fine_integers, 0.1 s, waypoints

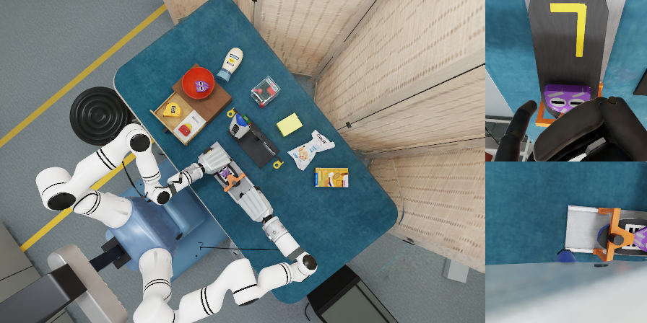R 395 -162 223, -17 3 -98, -10 99 5, 21, tips -30 84 133, -35 120 133, -30 80 72, -46 83 66, -64 89 60. L 372 15 112, -7 -53 -84, 100 -1 -8, 66, tips 35 61 138, 39 141 136, 32 81 71, 49 85 65, 65 90 57. Camera 438 -59 1235, 2 3 -100, 78 -63 -1
39466,-16166,22258,1508,-29633,-553,2113,-3009,8410,13276,-3481,11970,13296,-2955,7980,7229,-4640,8333,6650,-6376,8884,5996,37219,1536,11153,19165,19468,-6332,6558,3549,6109,13821,3903,14076,13565,3201,8078,7142,4906,8544,6502,6549,9025,5747

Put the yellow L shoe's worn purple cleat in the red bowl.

39435,-16153,22268,1509,-29646,-538,0,-3023,8308,13323,-3473,11906,13271,-2949,7982,7215,-4640,8333,6649,-6375,8884,5994,37213,1264,10285,19349,19651,-6045,6343,3549,6101,13822,3902,14082,13566,3206,8077,7150,4913,8543,6515,6547,9025,5744
